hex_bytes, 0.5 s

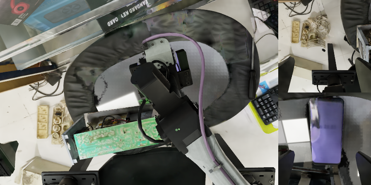R 23 675 -66, -13 88 46, 96 -1 30, 87. L -357 492 -214, -2 89 45, 100 0 6, 87. Camera 784, -6 98 -18, 100 6 0

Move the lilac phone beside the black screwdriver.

6DF7D8A7280F5A57EA000800800800800800800000
